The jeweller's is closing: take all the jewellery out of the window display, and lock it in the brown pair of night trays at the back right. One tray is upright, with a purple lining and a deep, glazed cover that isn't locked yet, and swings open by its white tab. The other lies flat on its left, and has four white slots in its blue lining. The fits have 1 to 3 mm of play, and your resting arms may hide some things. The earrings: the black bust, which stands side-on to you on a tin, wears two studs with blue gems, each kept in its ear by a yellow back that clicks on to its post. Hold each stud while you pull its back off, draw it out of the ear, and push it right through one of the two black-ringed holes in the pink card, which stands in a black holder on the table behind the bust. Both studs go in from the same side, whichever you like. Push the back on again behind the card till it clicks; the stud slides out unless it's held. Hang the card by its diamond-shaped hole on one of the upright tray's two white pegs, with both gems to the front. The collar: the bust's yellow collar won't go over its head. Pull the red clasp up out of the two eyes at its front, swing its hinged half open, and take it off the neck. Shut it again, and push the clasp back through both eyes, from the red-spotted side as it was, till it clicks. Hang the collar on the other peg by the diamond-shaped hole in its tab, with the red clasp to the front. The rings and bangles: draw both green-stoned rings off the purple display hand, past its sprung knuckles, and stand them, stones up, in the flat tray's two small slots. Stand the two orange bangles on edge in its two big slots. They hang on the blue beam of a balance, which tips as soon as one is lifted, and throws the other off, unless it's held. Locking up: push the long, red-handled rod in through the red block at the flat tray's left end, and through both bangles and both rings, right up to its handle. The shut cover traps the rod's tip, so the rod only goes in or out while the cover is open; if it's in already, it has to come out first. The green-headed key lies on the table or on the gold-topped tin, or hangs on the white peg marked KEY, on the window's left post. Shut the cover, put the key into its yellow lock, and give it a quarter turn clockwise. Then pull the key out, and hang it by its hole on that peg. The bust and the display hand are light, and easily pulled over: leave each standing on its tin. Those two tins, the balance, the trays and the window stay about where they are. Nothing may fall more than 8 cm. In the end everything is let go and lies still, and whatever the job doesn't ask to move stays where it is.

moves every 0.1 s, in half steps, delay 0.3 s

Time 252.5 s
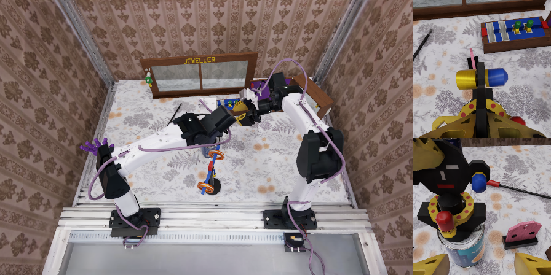C560 R519681382409542502502500600045 L495676372502566575600500496006

L497484508505498497495
L499484507505498497495
L499484507505498497495
L499486507505498497495
L499484507505498497495
L497484508505498497495
L497486508505496497495
L499484507505498497495
L499484507505498497495
L497484508505498497495
L497484508505498497495
L499486507505498497495
L499484507505498497495
L499484507505498497495
L499486507505498497495
L499484507505498497495
L497484508505496497495
L497484508505496497495
L499484507505498497495
L499484507505498497495
L499484507505498497495
L499484507505498497495
L499486507505498497495
L499488507505498497495
L499494507505498497495
L499498507505498497495
L499502507505498497495
L499506507505498497495
L499510507505498497495
L499514507505498497495
L500500500500500500495
L500500500500500500495
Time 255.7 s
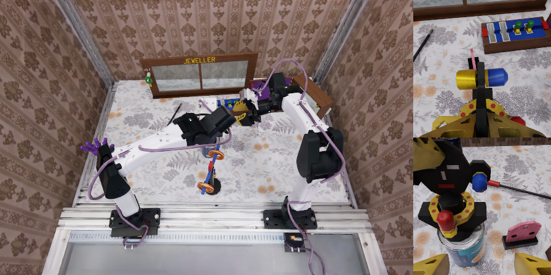C560 R519681382409542502502500600045 L495676373502565576600501497006

hold
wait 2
L500500500500500500540
L500500500500500500540
L500500500500500500529
L500500500500500500505
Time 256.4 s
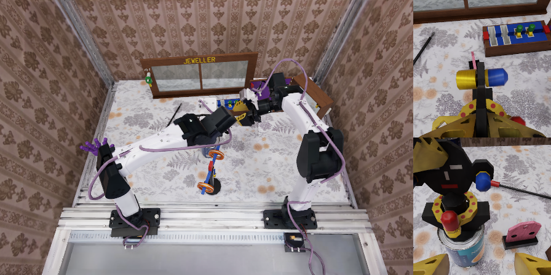C560 R519681382409542502502500600045 L495676373501564576600501498013

hold
hold
hold
hold
hold
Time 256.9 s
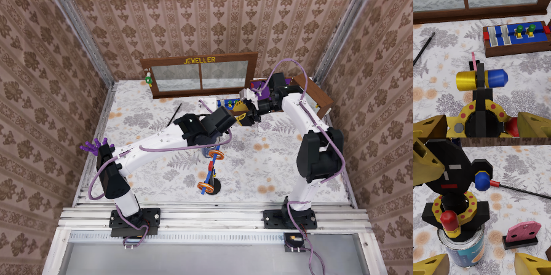C560 R519681382409542502502500600045 L495676373501564577600501498048

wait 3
R475502499 L500494491
R448506499 L501488484
R429510501 L499474467
R419516498 L498464454
R448510503 L492462453499508498500
R477506507 L484464459501516497500
R495504509501506497500 L474470475503524496500
R500506504 L471472483505534496500
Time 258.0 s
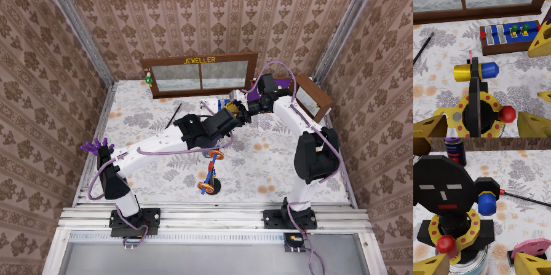C560 R509682381409541499500501600045 L497672369503564577600500496048

R500506500 L485476492505546491500
R500506500 L497480499505552488500
R500506500 L506480504506558486500
R501508502 L514478502507564483500
R501508502 L518476500509568482500
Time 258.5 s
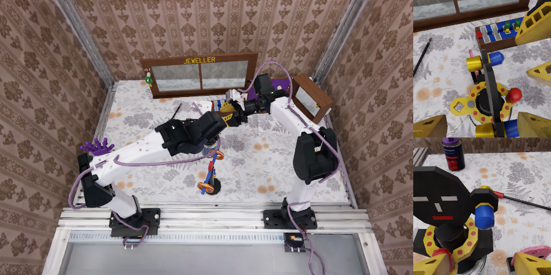C560 R507682382409540500500501600045 L491668364513563577598502482048

R500506500 L520474499509570482500
R500506500 L523472497511572481500
R502506499 L526472494513572480500
R502506499 L526474489513572480500
R500506500 L525472488514572480500
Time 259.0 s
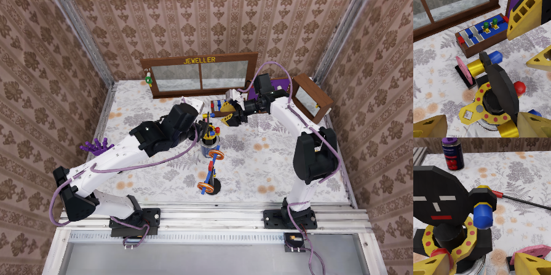C560 R507682382409541500501501600045 L486668367537562569589499454048

R499506498 L524470486515572477500
R499506498 L522470485515574477500
R502506499 L521470483516574479500
R502506499 L521472483518576478500
R502506499 L522478485516574479500
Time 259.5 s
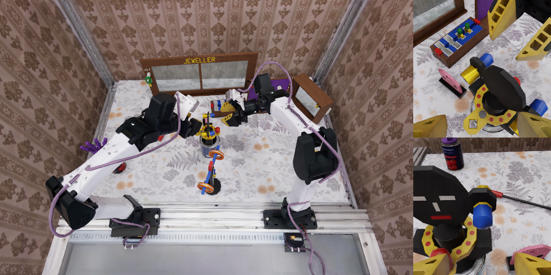C560 R507682382409541501501501600045 L484668370561559553568495427048

R501506497 L522484489516570479500
R501506497 L520484490516566479500
R501506497 L517480489516562479500
R501506497 L510498502514566478500
R501506497 L504520513512572479500
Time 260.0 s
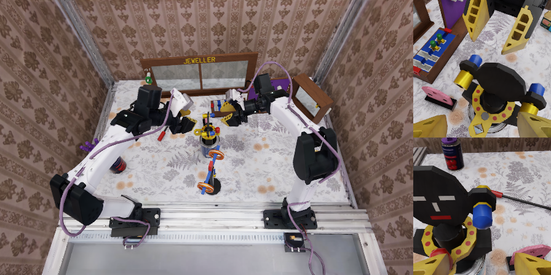C560 R507682382409541501501501600045 L482669372576555535545494411048

R501504497 L501550529510566479500
L502568530508560480500
L503552516507548479500
R500494500 L506526508509538478500
R500494500 L507494492506528477500
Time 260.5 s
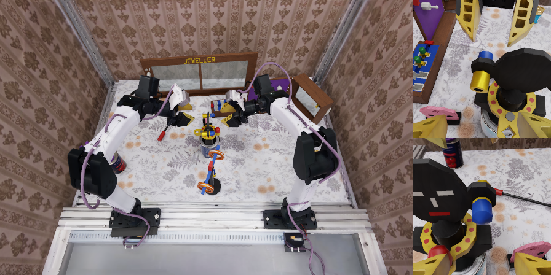C560 R507684382409542501502502600045 L481680382586551510514496401048

R499494498 L508476485505520478500
R499494498 L506474481501514479500
R501494497 L505478482497512481500
R501494497 L505480482496510482500
R501494497 L505480482496510482500
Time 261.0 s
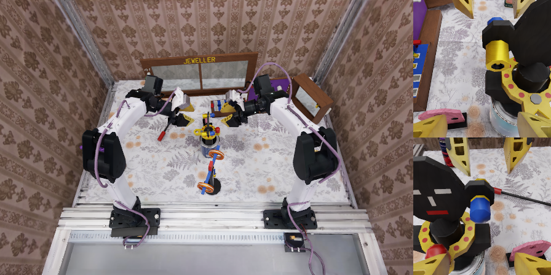C560 R507684382409542502502501600045 L481686385587549502501501400048

R501494497 L504480485496508482500
R501494497 L504480485496508482500
R500494496 L504480485494508483500
R498494496 L503480483494508483500
R498494496 L503480483494508483500
R501492497 L504480485494508483500
R501492497 L504480485494508483500
R501494497 L504480485494508483500
R499494498 L504480485496508482500
R499492498 L504480485496508482500
R501492497 L504482485495508485500
R501492497 L505484484495508485500
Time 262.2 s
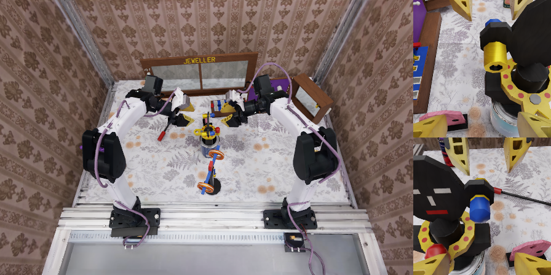C560 R507684382409542502502501600045 L481685385588548501501502400048

R501494497 L505484484495508485500
R498494496 L506484486495508485500
R499494498 L505484487496508487500
R501492497 L505486487496506487500
R501492497 L505486487496506487500
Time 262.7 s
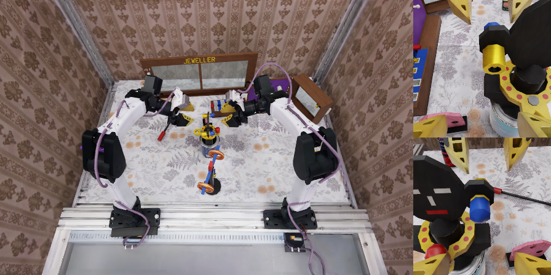C560 R507684382409542502502501600045 L481685385588547501500502400048

R501492497 L505486487496506487500
R498492496 L505486487494506487500
R498492496 L505486487494506487500
R501494497 L505486487496506487500
R501492497 L505486487496506487500
R501492497 L505486487496506487500
R498492496 L505486487494506487500
R498492496 L505486487494506487500
R501492497 L505486487494506487500
R501492497 L505486487496506487500
R501492497 L505486487496506487500
R498494496 L503488487496506487500
R499492498 L503488487495506489500
R501492497 L503490487495506489500
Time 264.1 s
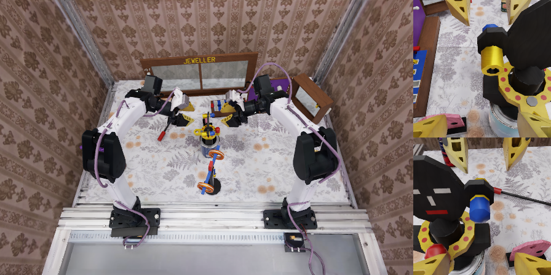C560 R507684382409542502502501600045 L481684385589546500499501400048

R501492497 L504490489496506491500
R501494497 L504490489497506490500
R498492496 L505490491497504490500
R498494496 L505490491497504490500
R498492496 L505490491496504491500
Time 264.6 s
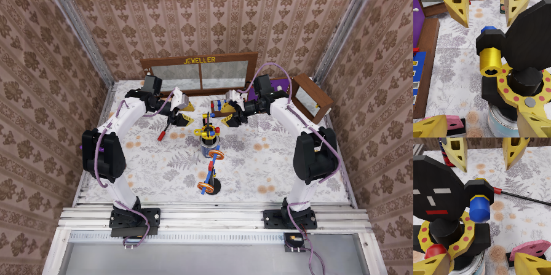C560 R507684382409542502502501600045 L481684384589546500499501400048

R501492497 L504490489495504489500
R501492497 L504490489495504489500
R501494497 L504490489496504491500
R501494497 L504490489496504491500
R501492497 L504490489496504491500
R498492496 L504490489496504491500
R498494496 L504490489496504491500
R501494497 L503492492496504491500
R501492497 L501494493496502493500
R501492497 L500498496
R498492496 L500502496
R498492496 L500502496
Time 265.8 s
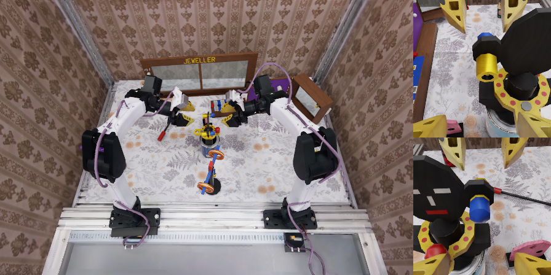C560 R507684382409542502502501600045 L482683384590543498498500400048

R501492497 L500502496
R496492497 L506504495497502499500
R492490497 L512502492
R483488497 L520502490
R471486496502498504500 L528502489498504501500
R464484495 L536502487
R462482496 L540502487
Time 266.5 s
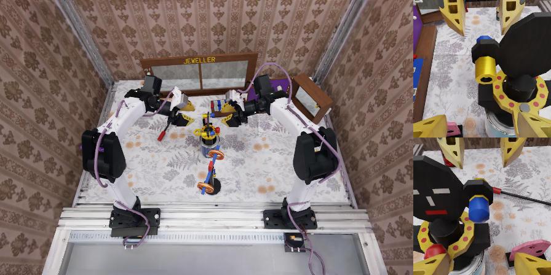C560 R507684383409542502503502600045 L482683384591542498498500400048

R464486500504502500500 L539502494501502502500
R467488501 L535504498
R474490502 L527506500
R481492503 L523506506505496506500
R487492502504502498500 L521508507507496505500
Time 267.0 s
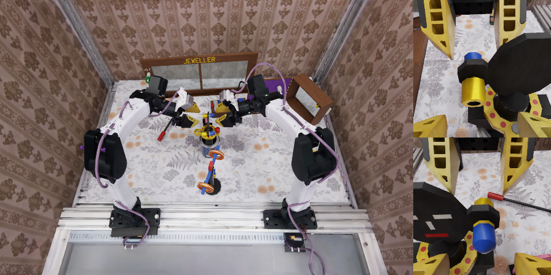C560 R501683382409542501502502600045 L487682381591541494494497400048

R487492502 L524508508508496507500
R488492499 L521506507507496505500
R491490500 L520506508507496505500
R492490502 L518506509507496505500
R494490501 L516506510507496505500
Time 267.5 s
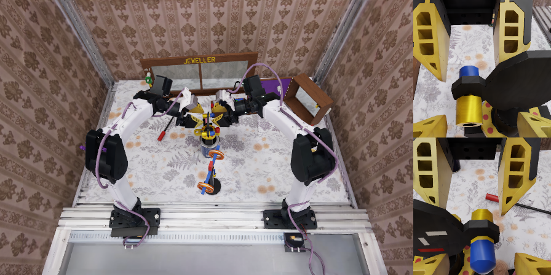C560 R498683382410543503504501600045 L491682380590542493494496400048

R494490501 L513504509509496505500
R494490501 L510504511508496503500
R493490499 L510504511508496503500
R493490499 L509504509508496503500
R494490501 L508504507508498503500
